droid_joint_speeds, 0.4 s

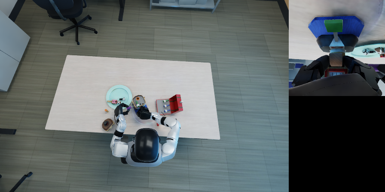R joints -75 -34 114 16 -65 32 -44, 306 46 78, 75 33 -58, -41 91 -1, 23, tips -9 67 130, -9 96 128, -47 41 57. L joints -14 18 -8 -22 22 58 5, 299 158 86, 37 -64 -67, 86 50 -1, 16, tips 2 72 121, 1 96 127, 45 46 56. Camera 65 16 1132, 32 1 -95, 8 -100 1

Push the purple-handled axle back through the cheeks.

[0.00, 0.00, 0.00, -0.01, 0.00, 0.00, 0.01, 1.00, 0.000, 0.000, 0.000, 0.000, 0.000, 0.000, 0.000, 0.000, 0.000, -0.09, -0.06, -0.06, 0.05, 0.03, 0.06, 0.04, 1.00, 0.000, 0.000, 0.000, 0.000, 0.000, 0.000, 0.000, 0.000, 0.000]
